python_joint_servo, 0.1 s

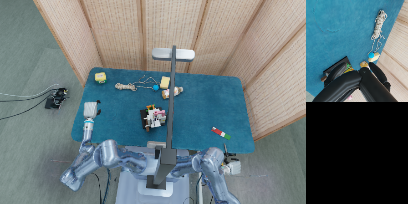R joints -43 -110 42 -94 120 -67 -200, 118 -505 26, 86 8 -50, 10 -99 1, 28, tips -31 99 111, -51 121 134, -53 87 95, -55 85 65, -70 83 53. L joints 26 -94 -60 -90 -54 -46 181, 352 422 218, 54 -47 -70, 81 8 57, 41, tips 23 97 121, 45 126 140, 38 76 82, 48 74 63, 62 70 51. Camera -155 32 1297, 47 2 -88, 8 -100 2
right.servo_j([-0.754, -1.925, 0.729, -1.645, 2.090, -1.164, -3.484])
right.gripper.move(0.028)
right.move_thumb(-0.031, 0.099, 0.111)
right.move_index(-0.051, 0.121, 0.134)
right.move_middle(-0.053, 0.087, 0.095)
right.move_ring(-0.055, 0.085, 0.065)
right.move_little(-0.070, 0.083, 0.053)
left.servo_j([0.451, -1.643, -1.043, -1.574, -0.939, -0.804, 3.155])
left.gripper.move(0.041)
left.move_thumb(0.023, 0.097, 0.121)
left.move_index(0.045, 0.126, 0.140)
left.move_middle(0.038, 0.076, 0.082)
left.move_ring(0.048, 0.074, 0.063)
left.move_little(0.062, 0.070, 0.051)

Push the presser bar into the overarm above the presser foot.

right.servo_j([-0.731, -1.940, 0.735, -1.626, 2.098, -1.169, -3.490])
right.gripper.move(0.034)
right.move_thumb(-0.030, 0.099, 0.110)
left.gripper.move(0.044)
left.move_thumb(0.023, 0.097, 0.120)
